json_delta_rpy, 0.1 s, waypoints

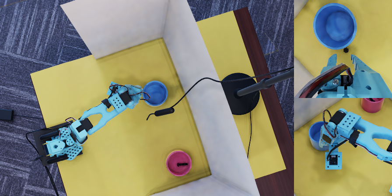R 248 84 63, 18 7 -98, -58 -79 -16, 27. Camera 247 -32 1494, 2 6 -100, 95 -30 0

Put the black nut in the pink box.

{"arm": {"position": {"x": -0.7, "y": 3.5, "z": -8.7}, "rotation": {"roll": -0.3, "pitch": 1.6, "yaw": -1.1}}}
